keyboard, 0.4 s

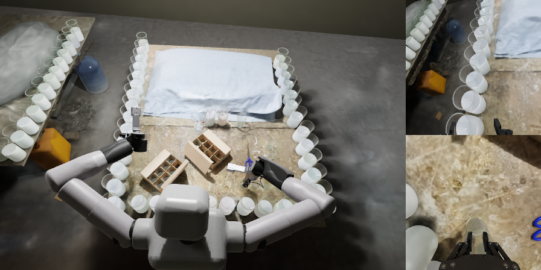R 278 1261 440, -9 100 4, 37 0 93, 18. L -370 1035 629, -42 71 56, 91 37 21, 70. Camera 1320, 2 85 52, 100 -2 0

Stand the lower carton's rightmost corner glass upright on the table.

R> f2 x4
